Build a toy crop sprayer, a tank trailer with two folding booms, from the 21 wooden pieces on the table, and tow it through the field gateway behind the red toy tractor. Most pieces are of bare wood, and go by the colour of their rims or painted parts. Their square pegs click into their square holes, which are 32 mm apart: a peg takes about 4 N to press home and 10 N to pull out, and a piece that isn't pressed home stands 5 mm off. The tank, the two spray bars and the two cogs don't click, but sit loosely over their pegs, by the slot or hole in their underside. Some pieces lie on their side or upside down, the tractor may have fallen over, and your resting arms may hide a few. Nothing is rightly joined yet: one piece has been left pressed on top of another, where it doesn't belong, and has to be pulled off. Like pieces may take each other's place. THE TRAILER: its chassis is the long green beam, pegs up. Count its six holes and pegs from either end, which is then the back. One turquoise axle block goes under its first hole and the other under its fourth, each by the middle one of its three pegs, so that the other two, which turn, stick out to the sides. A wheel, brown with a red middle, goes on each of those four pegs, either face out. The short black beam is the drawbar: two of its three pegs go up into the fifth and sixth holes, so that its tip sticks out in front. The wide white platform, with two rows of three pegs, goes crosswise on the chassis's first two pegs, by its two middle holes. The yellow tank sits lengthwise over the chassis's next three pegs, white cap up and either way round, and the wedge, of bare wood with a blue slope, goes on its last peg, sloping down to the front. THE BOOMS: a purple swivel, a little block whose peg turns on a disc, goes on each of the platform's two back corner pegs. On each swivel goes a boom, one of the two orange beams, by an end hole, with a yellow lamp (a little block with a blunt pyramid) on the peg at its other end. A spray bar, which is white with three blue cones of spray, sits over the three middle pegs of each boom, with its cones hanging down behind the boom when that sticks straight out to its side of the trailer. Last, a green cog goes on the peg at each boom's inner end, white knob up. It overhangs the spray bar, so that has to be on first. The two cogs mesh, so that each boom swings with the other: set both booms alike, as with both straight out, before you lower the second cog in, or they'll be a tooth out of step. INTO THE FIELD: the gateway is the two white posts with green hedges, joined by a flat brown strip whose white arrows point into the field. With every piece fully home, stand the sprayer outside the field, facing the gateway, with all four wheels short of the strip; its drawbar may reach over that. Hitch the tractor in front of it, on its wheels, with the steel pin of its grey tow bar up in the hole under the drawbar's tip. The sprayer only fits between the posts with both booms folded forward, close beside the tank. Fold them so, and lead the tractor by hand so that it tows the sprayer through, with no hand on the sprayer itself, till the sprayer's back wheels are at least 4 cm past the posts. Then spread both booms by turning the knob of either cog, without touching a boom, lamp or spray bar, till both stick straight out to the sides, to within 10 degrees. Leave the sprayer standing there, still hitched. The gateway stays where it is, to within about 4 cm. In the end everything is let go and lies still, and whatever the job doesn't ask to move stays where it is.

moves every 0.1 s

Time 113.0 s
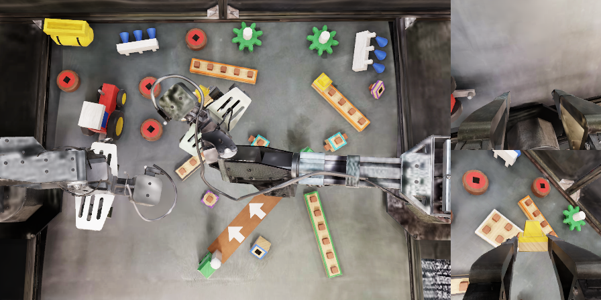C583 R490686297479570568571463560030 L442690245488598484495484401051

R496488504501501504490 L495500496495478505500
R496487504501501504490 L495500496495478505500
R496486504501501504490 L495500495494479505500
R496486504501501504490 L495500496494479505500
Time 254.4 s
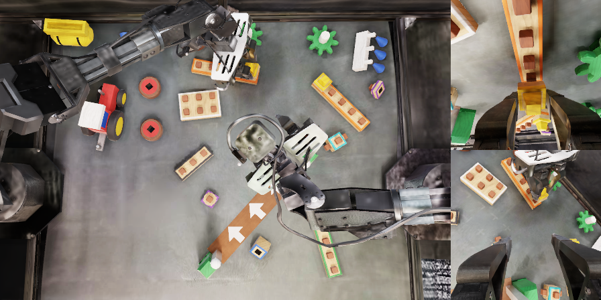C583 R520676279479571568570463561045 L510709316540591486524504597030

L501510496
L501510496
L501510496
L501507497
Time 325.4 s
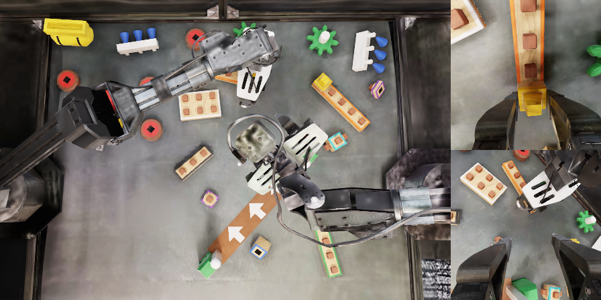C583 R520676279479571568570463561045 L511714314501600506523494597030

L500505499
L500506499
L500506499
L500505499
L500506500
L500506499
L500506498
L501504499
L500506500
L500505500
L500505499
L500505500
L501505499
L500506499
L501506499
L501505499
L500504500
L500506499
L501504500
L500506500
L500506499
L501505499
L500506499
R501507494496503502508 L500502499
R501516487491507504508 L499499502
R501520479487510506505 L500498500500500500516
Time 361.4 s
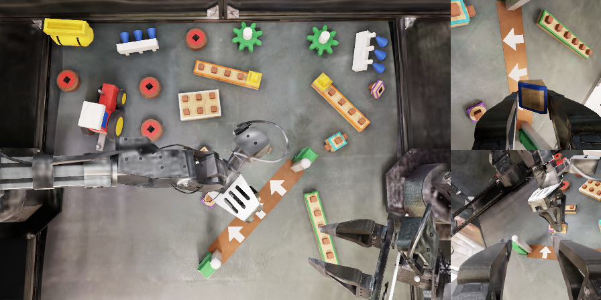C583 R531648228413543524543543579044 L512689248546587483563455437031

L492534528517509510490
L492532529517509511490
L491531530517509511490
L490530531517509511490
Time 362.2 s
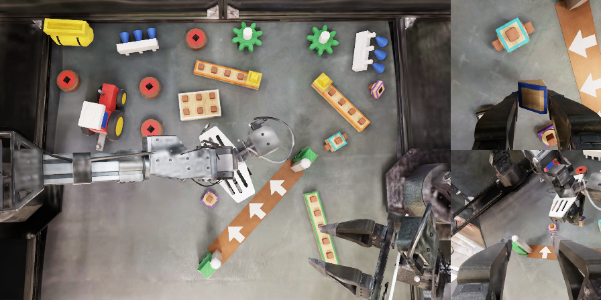C583 R531648228413543524543543579044 L508706264526596508553493415031

L497514509503501503490
L497515505
L498515503
L496516503
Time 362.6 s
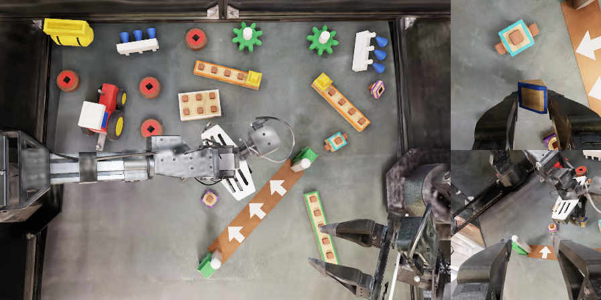C583 R531648228413543524543543579044 L508709265525596510552495414031

L494516502
L494517502501499503490
L493517502501499503490
L493517502
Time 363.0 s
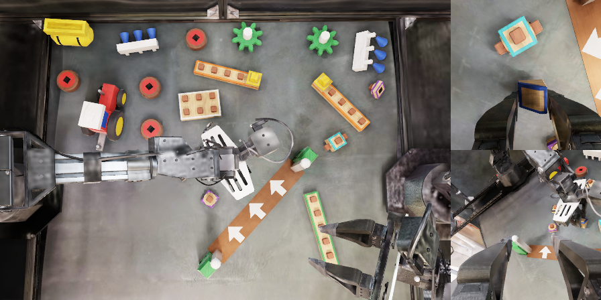C583 R531648228413543524543543579044 L508712266524596511551497414031

L494514501
L495510500
L494509500
L495508501
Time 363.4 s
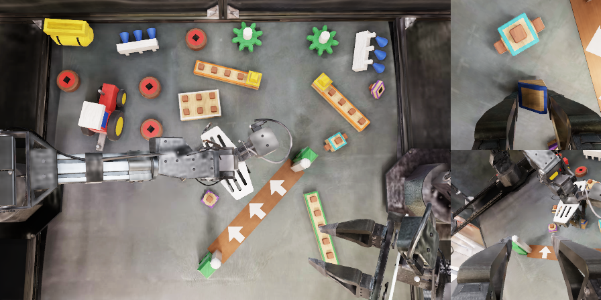C583 R531648228413543524543543579044 L507713266524597511551497414031

L496505501
L496505501
L496505501
L497504500
L496506500
L496505501
L496506500
L497505501
L497504501
L496505501
L498504500
L496505501
L496508501
L497510501
L496511500
L497507501
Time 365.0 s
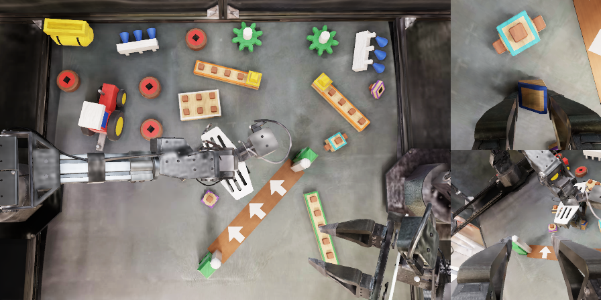C583 R531648228413543524543543579044 L507715266524597511551497414031

L496506501
L496506501
L495505501
L496505501
L496504501
L496505500
L497504500
L496504501
L496504501
L496506500
L496504501
L496504501
L496505501
L496505500
L497504501
L497504500
L497504500
L497504501
L496506501
L498502500
L500497500500500499490
L501497500500500499516
L501497500500500499516
L501498500500500499513
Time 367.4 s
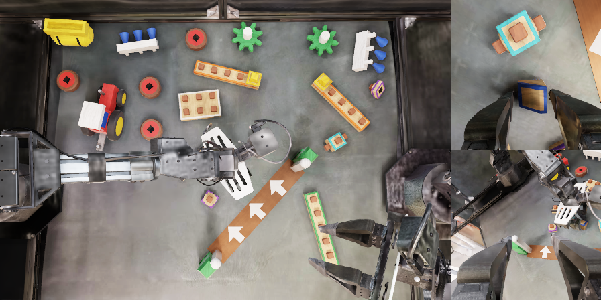C583 R531648228413543524543543579044 L507715266524597511551497414043

L500497500
L500497500
hold
L500498499
L493484498499500500500
L487471496500500501500
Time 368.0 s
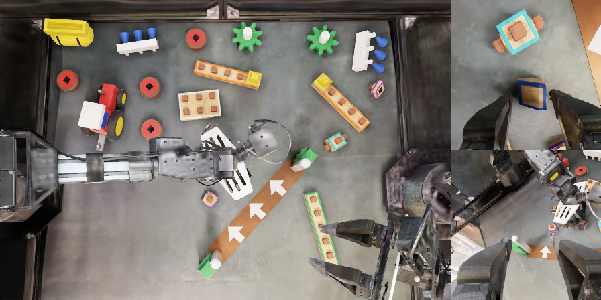C583 R531648228413543524543543579044 L506713265524597510551497414045

L489473495
R496504503501502497509 L481476496500503502500
R491510504501504494509 L471479495500505504500
R489512507502505492505 L466477495500506505500
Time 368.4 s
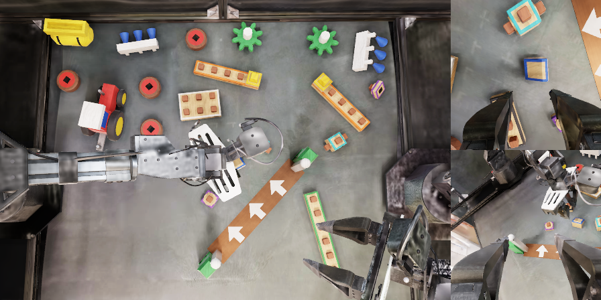C583 R529651228416547527547539579052 L499704265521597510548498412045

R487515510502507490500 L463478495500506506500
R486517511501507489500 L461480494500506506500
R486517511500507488500 L460482495499506506500
R487519512499506488500 L461483494499507506500
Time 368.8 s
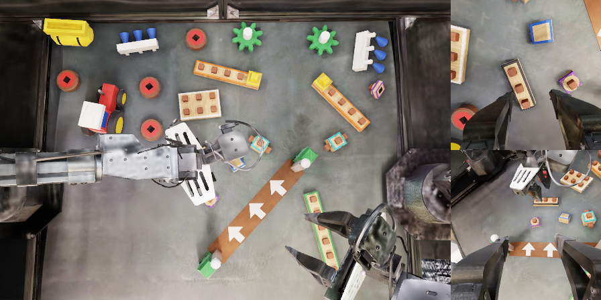C583 R525658232426557535558529576052 L487697263516598508540501409045

R487520512499506488500 L460484494499507506500
R486520513499506489500 L460486495499506506500
R486521514498507489500 L458488495499506506500
R486521514497507489500 L458490495499506507500
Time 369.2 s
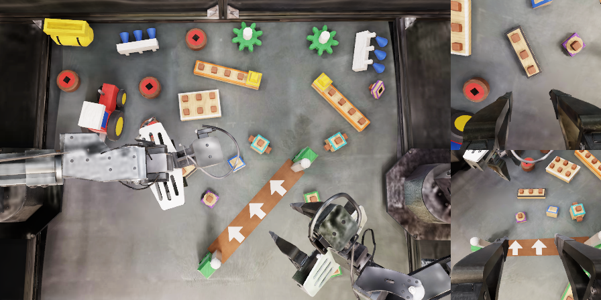C583 R521667237438568540567519572052 L474691260511599506532502405045

R486520514496507489500 L458491495499506507500
R486521515495507489500 L457492493498506507500
R485521516495506490500 L457493494498507506500
R485521516495506490500 L458495494498507507500
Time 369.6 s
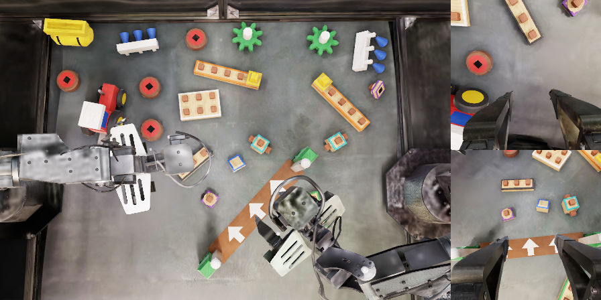C583 R518676242453578542575510566052 L460686258506600504523502403045

R486522518494507490500 L461497494498506506500
R485525520492508490500 L463499495498505506500
R486521518493507492500 L470501496498504505500
R487522519492507492500 L481504497499502505500
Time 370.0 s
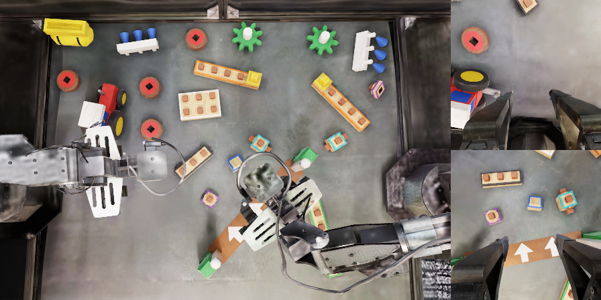C583 R514685248467585540580503560052 L450684256503600502516502401045

R487524520492507492500 L490505499499500504500
R486522520491506493500 L495506499499500503500
R487521522491507494500 L496506500
R488519520491506496500 L497505500
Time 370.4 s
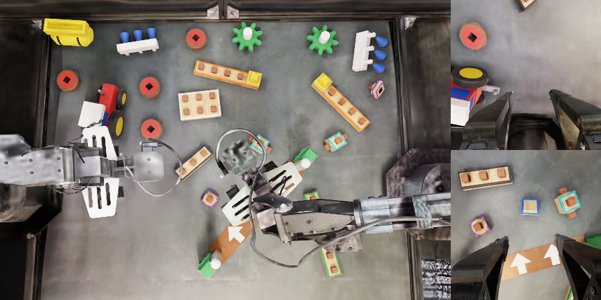C583 R511697255482592533585498553052 L448684256502600502515501401045

R489516517492506497500 L497505500
R490511513493505498500 L497506499
R493505507495503500500 L497506500500500503500
R494503505496502501500 L498505500
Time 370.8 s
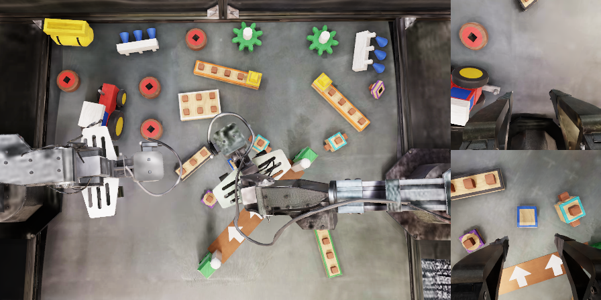C583 R509703259488595528587496549052 L448684256502600502515501401045

R494502504497502502500 L497506499
R493501505498502502500 L498506499
R494500505498502502500 L497506500
R494499504498501502500 L498506499
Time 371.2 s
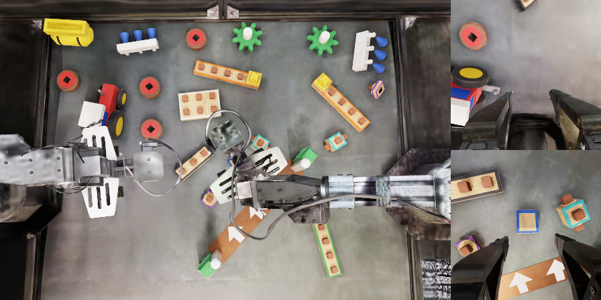C583 R508707261490596527588496548052 L448684256502600502515501401045

R494499504498501502500 L498505499
R494499505498502502500 L497506500
R495498503498501502500 L497507499500500503500
R495495502498501503500 L498506499
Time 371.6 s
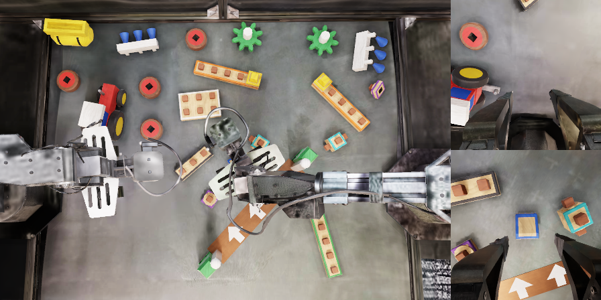C583 R508709262491596525588496548052 L448684256502600502515501401045

R495493501499501503500 L497506500500500503500
R495491501499501504500 L497506500
R496491501499501503500 L497506500
R495491501499501503500 L497506499
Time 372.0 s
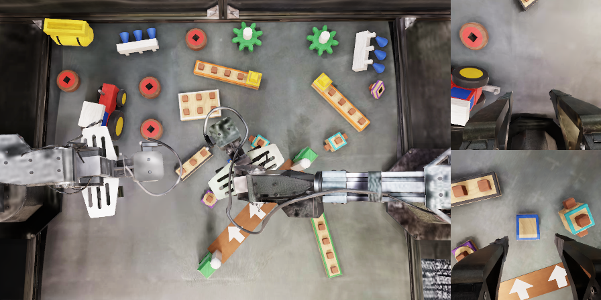C583 R508709262491596525588496548052 L448684256502600502515501401045

R496492501499501503500 L498505499
R496491500499501503500 L498506499499499503500
R496491501499501503500 L497506500500499503500
R496490501499501503500 L498506499
R496492500499501503500 L498505499
R496491502499501503500 L498505499
R496490502500501503500 L498506499
R496490501499501503500 L498505499
R496490501499501503500 L498505499
R497492500499501503500 L498505499
R496491501499501503500 L498506499
R494499503499501504500 L498505499
R493505504499501505500 L498505499
R495508505499501505500 L498506499
R498507503499501503500 L497506500
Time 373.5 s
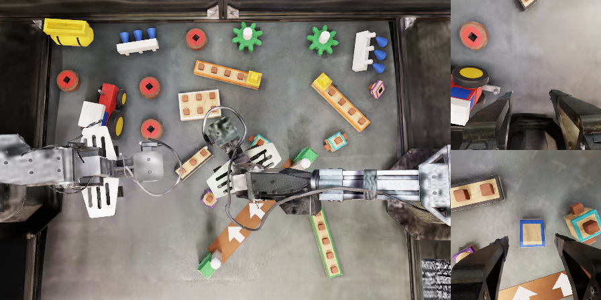C583 R506713263488596525588499548052 L448684256502600502515501401045

R498505504 L498505499
R499504504 L499505499
R499504504 L497506500
R499503502 L498506500
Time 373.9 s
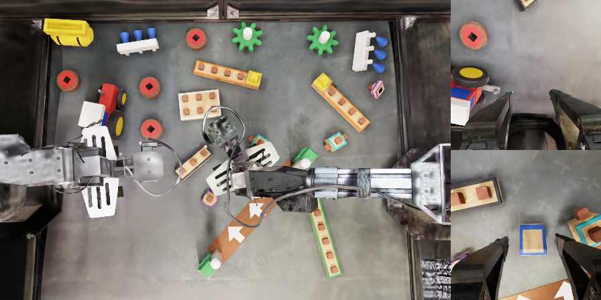C583 R505716264488596525588499548052 L448684256502600502515501401045

R499503502 L498506499
R500503503 L498506499
R500500502 L498506499
R500497502 L498506499
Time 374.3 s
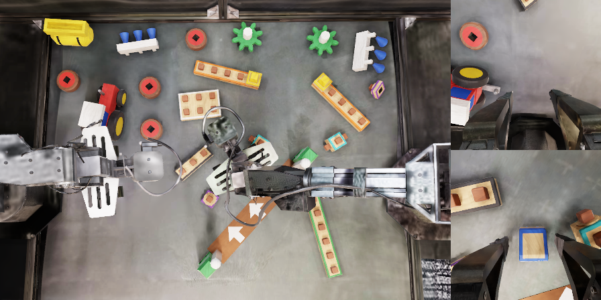C583 R505718264488596525588499548052 L448684256502600502515501401045

R500495501 L498505499
R499493501 L498506500
R500494502 L498506500
R500495500 L498506499
R500494501 L498506499
R499494502 L498505499
R499494501499502502500 L497506499
R499493501 L498506500
R499494500 L498505500
R499494500 L498506499
R500494501 L498506499
R499494501 L498506499
R499493501 L498505500
R499494501499502502500 L498505499
R499493500 L498506499
R499493501 L499505499
R500494501 L497506499
R499493500 L498506499
R498492501499502503500 L498506499
R499493501 L498505499
R499494500 L498506499
R500494501 L498505499
R499493501 L498505499
R500493500 L497506500
R500494501 L499504500
R501494500 L498505499
R500493502 L498505500
R500493500 L498505499
R500493500 L498505499
R500493500 L498505499
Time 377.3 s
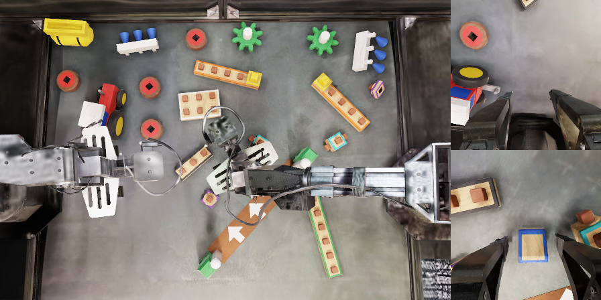C583 R505719264488596524588499548052 L448684256501600502516502401045

R500493500500501502460 L498505499
R499492500500501502460 L498505499
R499492501499501502460 L499504500
R499493500499502502470 L498505500
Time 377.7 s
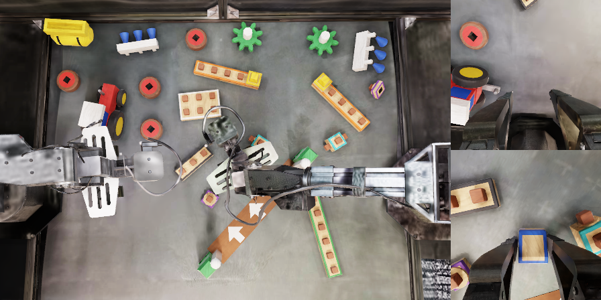C583 R505719264488596525588499548030 L448684256501600502516502401045

R499492500499502502470 L498505499
R499493500499501502470 L498505499
R499492499 L498505499
R498492501 L498505499
R499492501 L498504500
R499493500 L499505500
R499493500 L498505499
R498492500 L499504499
R499492500 L498505499
R500493501 L498505500
R498492500 L499504499
R499493500 L499505499
R498492501 L499504499
R499492500 L499504500
R499493501 L499504500
R500478496 L499504500
R503463492 L498505500
R512460485500502503490 L497506499
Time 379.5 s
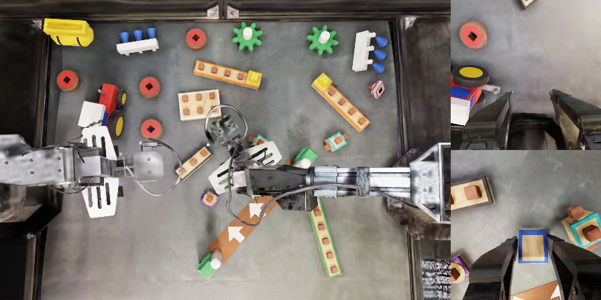C583 R508717264491596525588497547030 L448684256501600502516502401045

R519465477500504504490 L498505499
R527474474499505503490 L499504500
R532480474499505502490 L498505499
R534483477499505502490 L498504500
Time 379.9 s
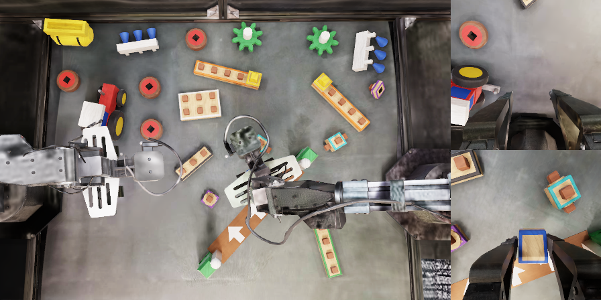C583 R517709256491596526591497541030 L448685256501600502516502401045

R534486478499505502490 L499503500
R535488480499506502490 L499503500
R538490480499507502490 L499503499
R537491480499506502490 L499503500
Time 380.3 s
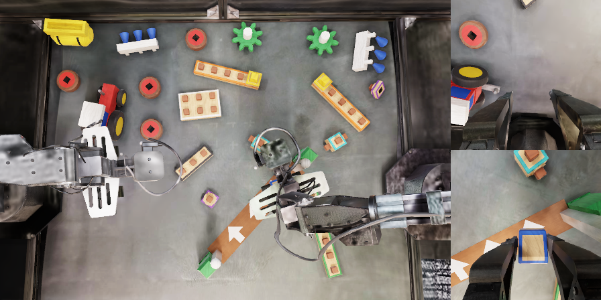C583 R530707250493596526594497534030 L448685256501600502516502401045

R537493483500505502490 L499503500
R535494487500505502490 L499503500
R531495490500505502490 L499504500
R526496492499504501490 L499503500
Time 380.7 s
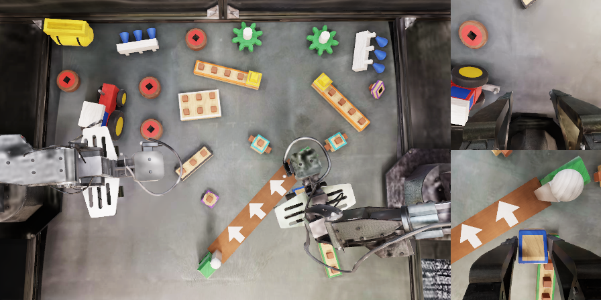C583 R540706246494596527596498529030 L448685256501600502516502401045

R519497494 L499503500
R514500495499502501490 L499502500
R511502497500503502490 L499503500
R510504496 L499503499
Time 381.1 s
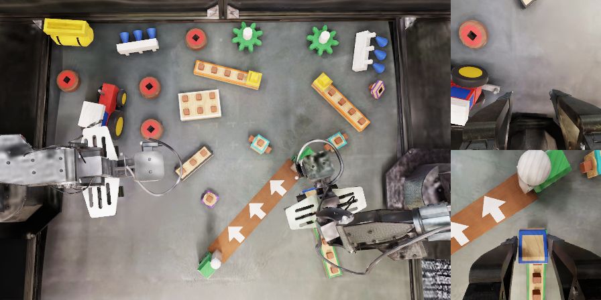C583 R545707245495596528597497526030 L448685256500600502516502401045

R508504497 L499502500
R508503497 L499503499
R508503497499502501490 L499503500
R508504497 L499502500
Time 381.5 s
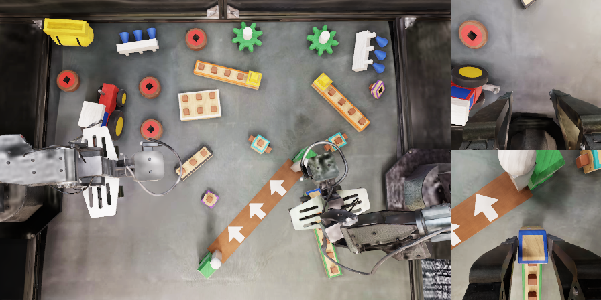C583 R548709244495596529597497525030 L448685256500600502516502401045

R506502497 L499503500
R504500497 L499503500
R502498498 L498504500
R502499499 L499502500
